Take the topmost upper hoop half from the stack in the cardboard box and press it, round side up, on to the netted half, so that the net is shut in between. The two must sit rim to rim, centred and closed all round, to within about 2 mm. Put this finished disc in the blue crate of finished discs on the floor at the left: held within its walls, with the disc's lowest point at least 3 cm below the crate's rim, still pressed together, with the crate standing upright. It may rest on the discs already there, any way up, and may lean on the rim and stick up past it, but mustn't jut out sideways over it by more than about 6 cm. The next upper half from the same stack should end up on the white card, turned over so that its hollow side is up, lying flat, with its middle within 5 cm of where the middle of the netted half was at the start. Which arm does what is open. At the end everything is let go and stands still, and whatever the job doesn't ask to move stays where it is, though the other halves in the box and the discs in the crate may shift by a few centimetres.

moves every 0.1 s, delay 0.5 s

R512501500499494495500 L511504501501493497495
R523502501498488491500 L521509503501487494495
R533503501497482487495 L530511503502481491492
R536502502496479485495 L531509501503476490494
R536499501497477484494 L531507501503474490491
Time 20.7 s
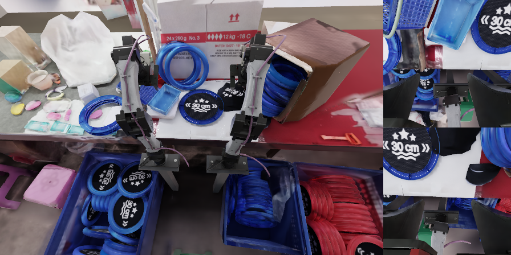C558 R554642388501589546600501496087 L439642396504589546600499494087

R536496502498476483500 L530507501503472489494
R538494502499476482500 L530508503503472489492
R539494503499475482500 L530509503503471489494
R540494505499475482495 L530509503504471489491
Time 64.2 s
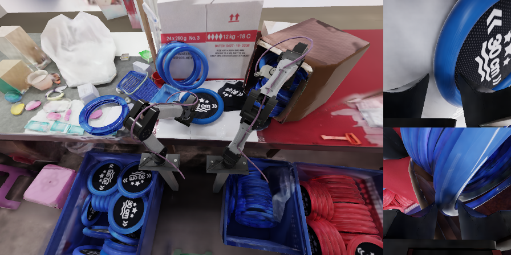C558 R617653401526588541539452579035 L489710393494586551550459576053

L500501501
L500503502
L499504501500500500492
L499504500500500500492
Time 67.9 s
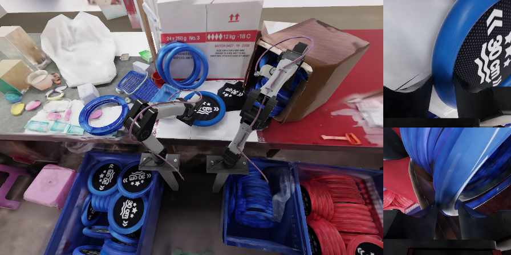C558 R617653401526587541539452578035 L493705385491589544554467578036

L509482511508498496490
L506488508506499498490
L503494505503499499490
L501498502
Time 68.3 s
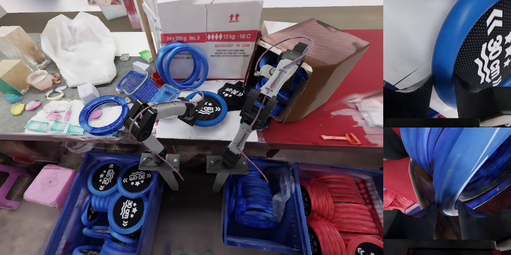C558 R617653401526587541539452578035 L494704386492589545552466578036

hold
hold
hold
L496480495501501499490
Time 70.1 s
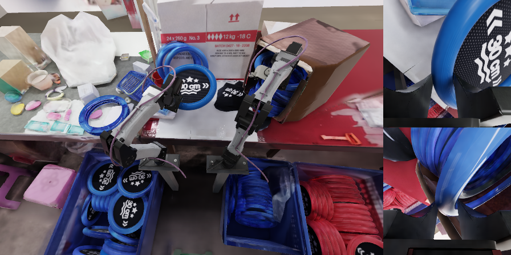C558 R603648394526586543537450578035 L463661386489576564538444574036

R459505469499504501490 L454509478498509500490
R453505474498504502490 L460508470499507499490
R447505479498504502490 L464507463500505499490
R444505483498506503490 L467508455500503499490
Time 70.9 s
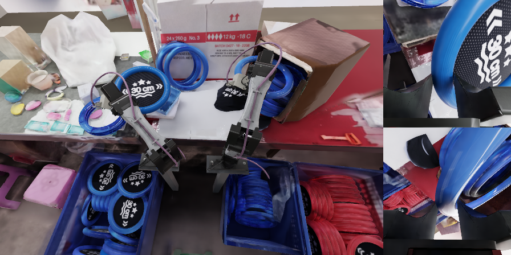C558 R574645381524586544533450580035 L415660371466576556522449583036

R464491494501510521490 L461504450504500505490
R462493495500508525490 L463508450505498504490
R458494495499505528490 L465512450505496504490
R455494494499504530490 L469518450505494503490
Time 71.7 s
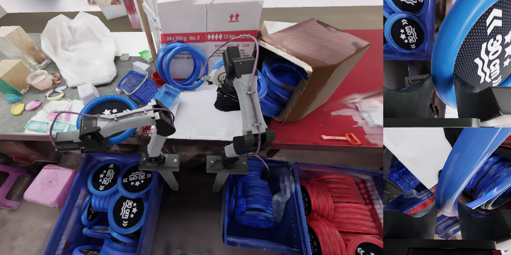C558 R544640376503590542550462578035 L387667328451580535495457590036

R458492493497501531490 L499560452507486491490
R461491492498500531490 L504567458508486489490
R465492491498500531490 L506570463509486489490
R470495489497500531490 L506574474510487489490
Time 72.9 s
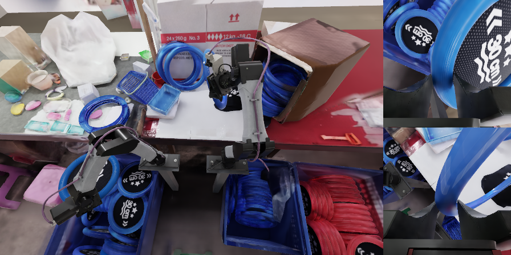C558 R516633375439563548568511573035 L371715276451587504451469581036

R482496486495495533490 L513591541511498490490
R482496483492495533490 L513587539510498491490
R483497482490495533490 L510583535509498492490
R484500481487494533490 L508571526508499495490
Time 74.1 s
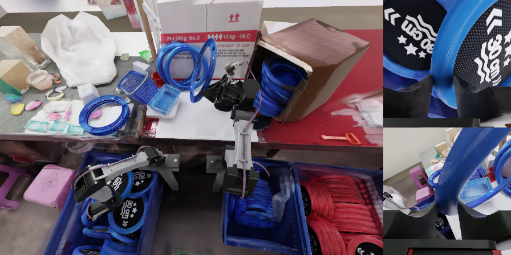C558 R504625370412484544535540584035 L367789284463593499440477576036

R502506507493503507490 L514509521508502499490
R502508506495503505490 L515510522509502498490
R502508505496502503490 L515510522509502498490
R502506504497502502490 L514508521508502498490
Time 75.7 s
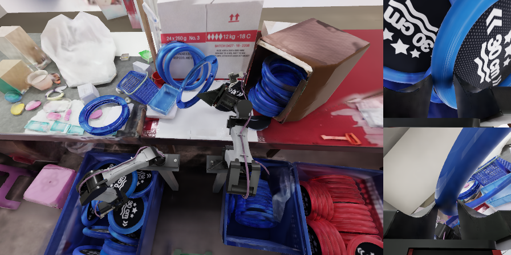C558 R503628371417472548520566572035 L370796289465593506441472576036

L500507499
L497507497
L493506494
L490505492498500503490
L489505491498500503490
L488506491498500503490
L488505491497500503490
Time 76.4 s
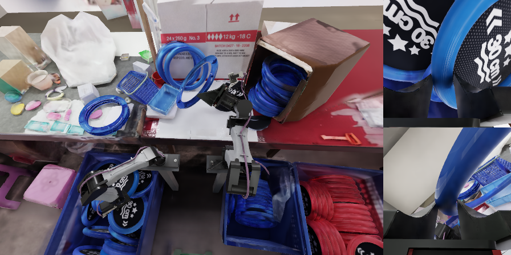C558 R503628371417472548520566572035 L373798291467594508440472575036

L489505491497500503490
L490506492498500503490
L490507492498500503490
L491507492497500502490
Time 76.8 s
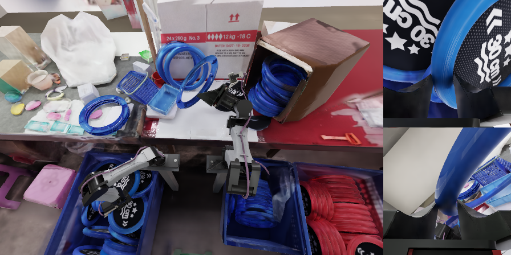C558 R503628371417472548520566572035 L373801292467594509440472575036

L492508492497500502490
L493507492497499502490
L500500500500500500490
L500500500
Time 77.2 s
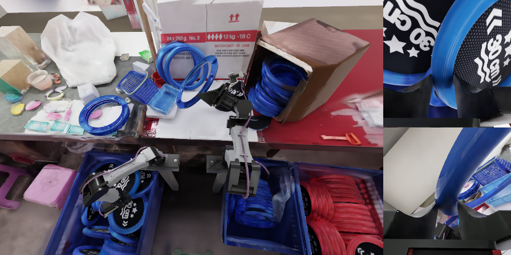C558 R503628371417472548520566572035 L372803292466594509440471575036

hold
hold
hold
hold
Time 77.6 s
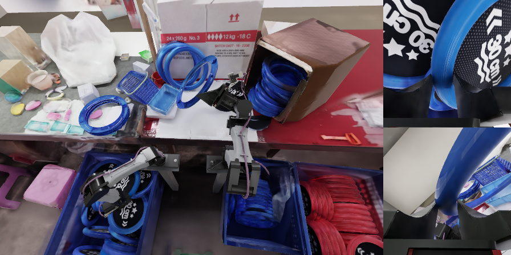C558 R503628370417472548520566572035 L372804291466594509440471575036

hold
L500500500500500500523
L500500499500500500523
L500500499500500500520
L500501498
L500501497
L500501497
L500501497
L503487496
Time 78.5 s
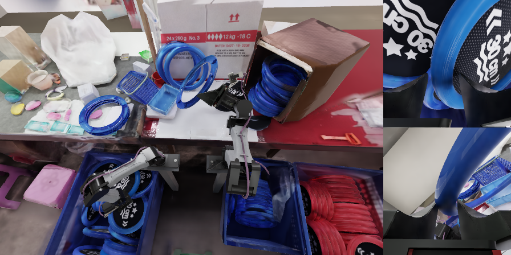C558 R503628370417472548520566572035 L372804292466593510441470575058

L507473496
L507456493
L499444487497501503500
L488430479495503507500
L488421480496505508500
L489415483498507509500
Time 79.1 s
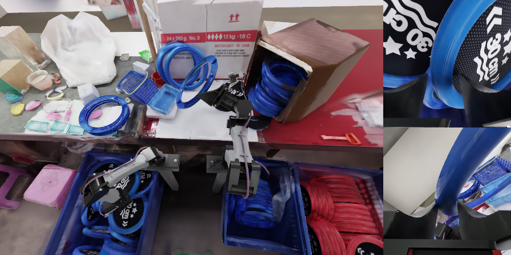C558 R503628370417472548520566572035 L376801295469594513440470574058

L488413484498508511500
L489412485498508511500
L490413487499509511500
L490413488499509512500
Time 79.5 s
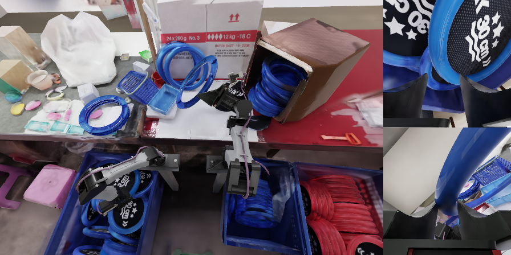C558 R503628370417472548520566572035 L377784294469594513441470575058

L491414489498509512500
L490415493498511513500
L488416496497513514500
L485417502497515516500
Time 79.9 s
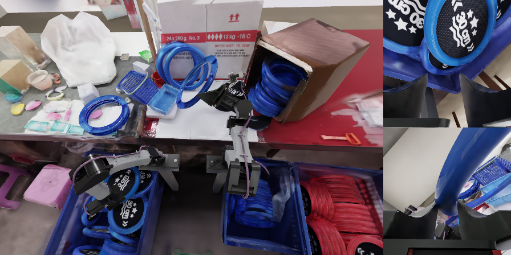C558 R503628370417472548520566572035 L376756291466593517447466578058

L486418508497518517500
L488421520497521518500
L489423529497524519500
L490425540497528519500
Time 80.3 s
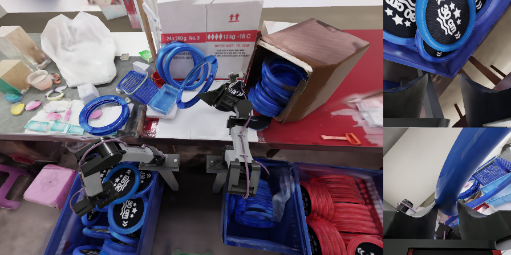C558 R503628370417472548520566572035 L377731293465590525455461580058

L490426544498529520500
L492428547498529521500
L494430549499529521500
L499435552501529520500
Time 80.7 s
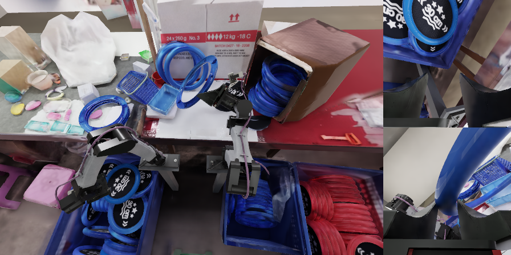C558 R503628370417472548520566572035 L378708300461586533473455585058

L503440555502529519500
L509448559504529517500
L514453562505529516500
L521461566507529515500
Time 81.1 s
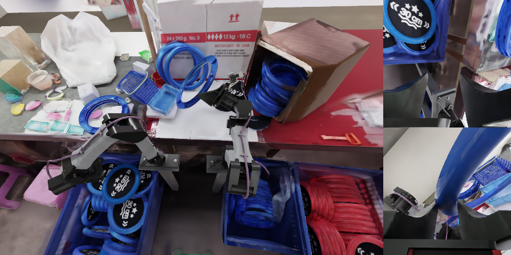C558 R503628370417472548520566572035 L379687316464581546504452588058

L526467568508529514500
L531471570510529512500
L536475571511529508500
L542479568510527504500
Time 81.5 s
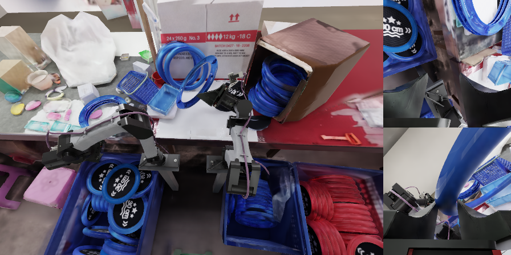C558 R503628370417472548520566572035 L383673336473576560535450579058

L544482564509526502500
L548483555506524498500
L552484548504523495500
L554483539500522494506
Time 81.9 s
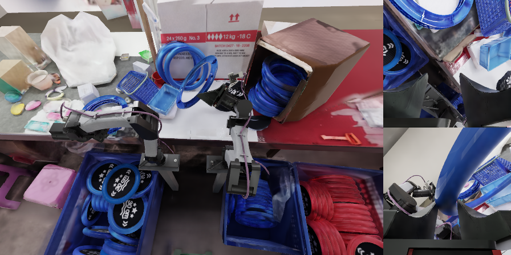C558 R503628370417472548520566572035 L393665359489569571565450558058

L556481533498522493506
L558482526494522491508
L559484520492521491505
L559486518491521491506
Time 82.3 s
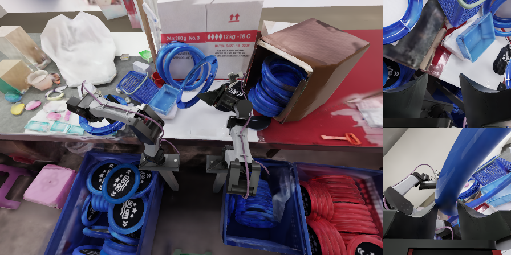C558 R503628370417472548520566572035 L411662380518566573579446530059

L560486517491521491500
L560486517490521490507
L561486517490521490505
L556487517492518490505
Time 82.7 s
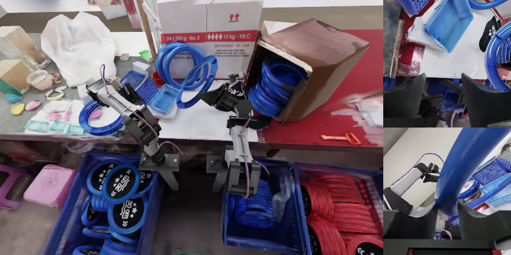C558 R503628370417472548520566572035 L430659388543568560578439514067

L552488516494515490500
L537494514497508493500
L525499513500503495500
L516502512502499497500
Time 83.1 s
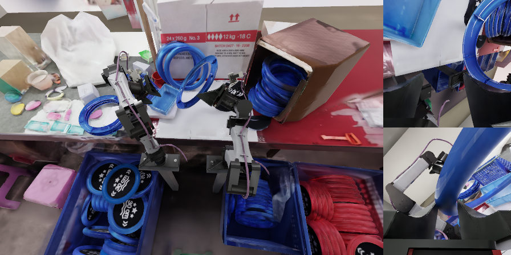C558 R503628370417472548520566572035 L454656394565569531573431500076

L515505511501499497500
L512505504498499497500
L508502501498499497500
L504500500499499497500
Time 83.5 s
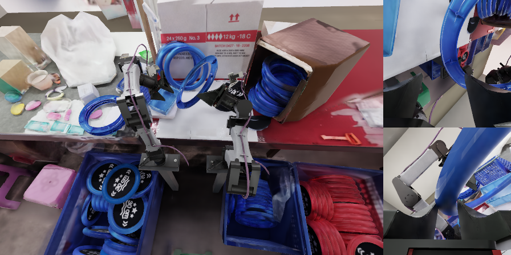C558 R503628370417472548520566572035 L465657397571567520569428497077

L504499500
L504499500
L504499500
L503498499
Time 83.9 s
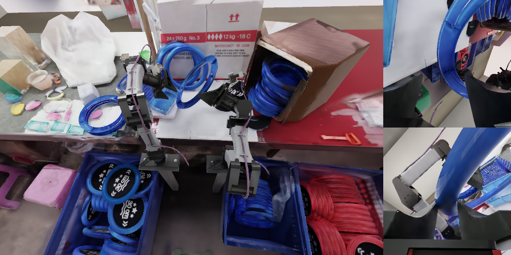C558 R503628370417472548520566572035 L468659400572567520569427497077

L502498499
L501498500
hold
hold
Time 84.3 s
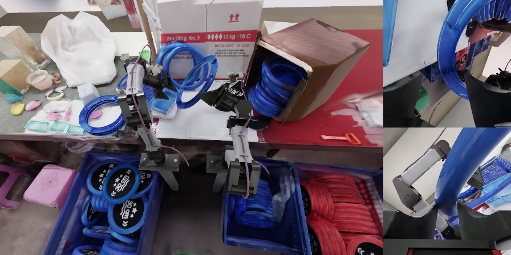C558 R503628370417472548520566572035 L468659400572566520568427498077

L505503500501500499500
L509508501500500497500
L513509500499500497500
L514507500
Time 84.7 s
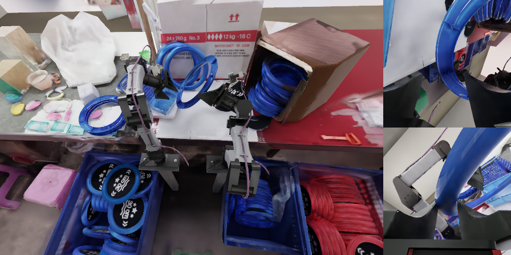C558 R503628370417472548520566572035 L469659400573565520567426498077

L510502499
L508501499500498499495
L507501500500498500495
L507500499
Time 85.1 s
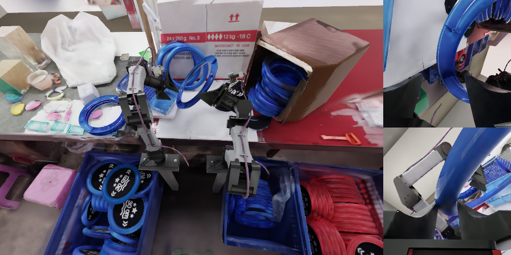C558 R503628370417472548520566572035 L471662401575564520565424497077

L507501499500499500495
L505501500501499501495
L505502499
L505501500
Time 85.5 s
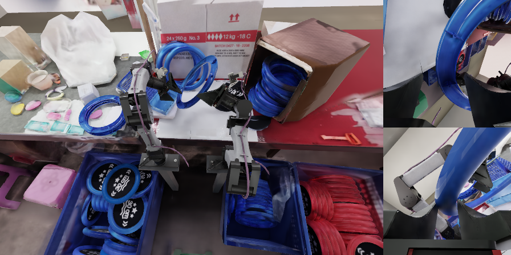C558 R503628370417472548520566572035 L475665402575563520564423497073

L505502500
L502500500
hold
L498498499
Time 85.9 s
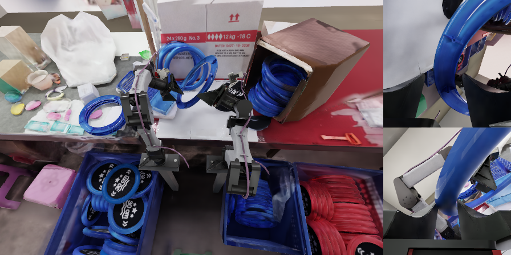C558 R503628370417472548520566572035 L477666402576562520564423497069

L498498499
L498498499
L498499500
L498500500
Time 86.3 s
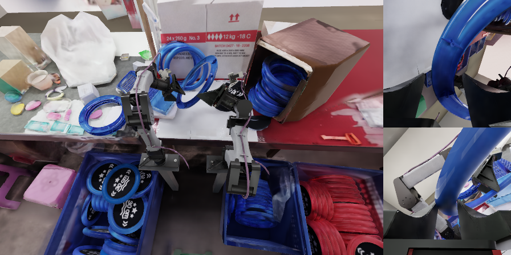C558 R503628370417472548520566572035 L479667403576562520563423498069

hold
hold
hold
hold
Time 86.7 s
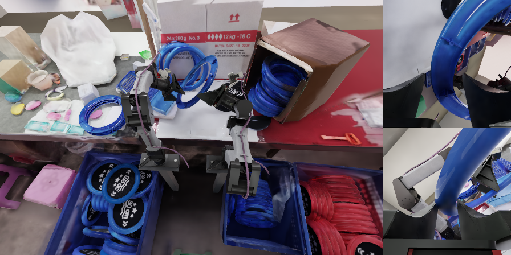C558 R503628370417472548520566572035 L479666402575562521564423497069

L499500500500500500460
L498500500500500500460
L499500500500500500460
L498500500500500500462
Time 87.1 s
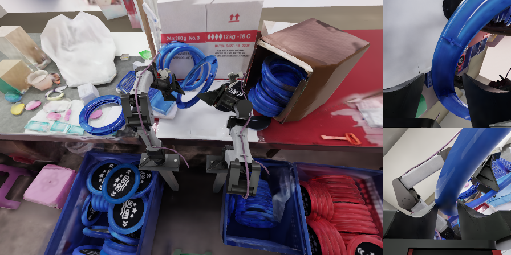C558 R503628370417472548520566572035 L478667402575563521565424498069

L498500500500500500462
L498500500500500500462
L498500500
hold
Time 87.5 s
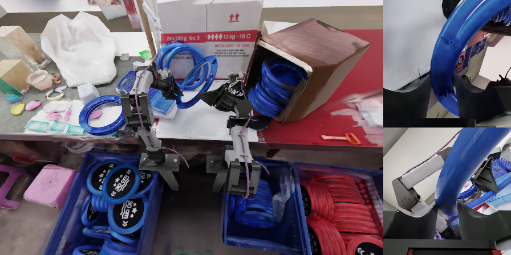C558 R503628370417473548520566572035 L478667402575563521565424498040

R500500500500500500526
R500500500500500500526
R500500500500500500523
hold
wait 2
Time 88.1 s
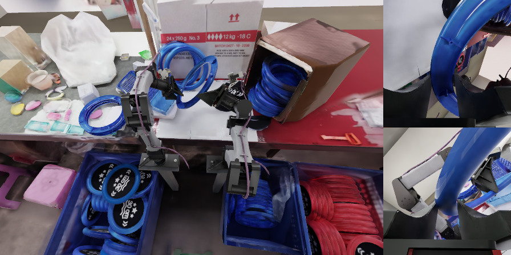C558 R503628370417472548520566573048 L478667402575563520565424498040

hold
R508503497500505500500
R517506492500510500500
R524509492499514501500
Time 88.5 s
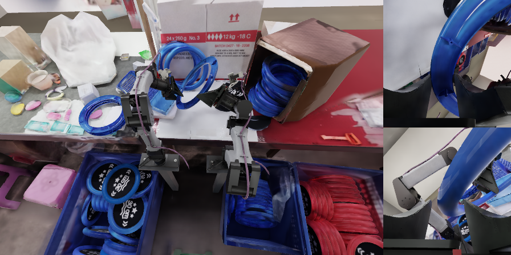C558 R503627370417472548520566573060 L478667402574564520565424497040

R526509491497514501500
R531506499495515501500
R535502504494517502500
R523503504493510503500
R523502504493510503500
R529499507495514502500
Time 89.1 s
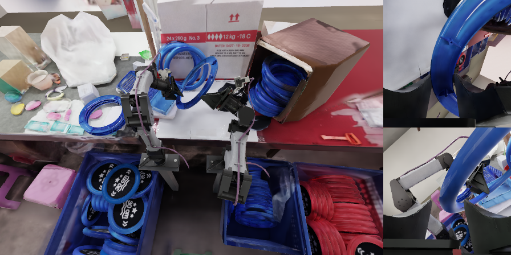C558 R512627368427470562535561571060 L478667402575563520565424497040

R524500507495511502500
R526496507496512502500 L503507500498495506490
R532492508497516501500 L506513498497490511490
R525491506498513501500 L505513497496490511490
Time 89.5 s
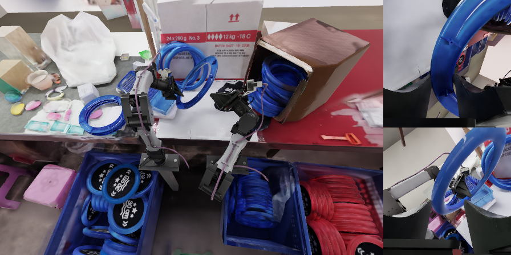C558 R520626370439470573546562564060 L478667402575563520565424497040

R526489507500514499500 L507516492494487513490
R531487508501517498500 L507521494494485516490
R526486506503515496500 L506519493494487514490
R514487503504509494500 L504520494494485515490
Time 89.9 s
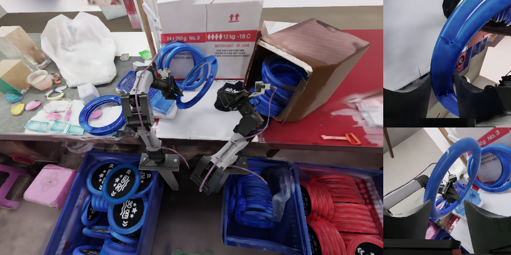C558 R531626373455472584555566552060 L478668403572565523567426498040

R505490501504504495500 L503522496495483518490
R503492501502503498500 L506524495494481520490
R503492501502502499500 L505525496495479522490
R502492500502502498500 L502526497496477522490
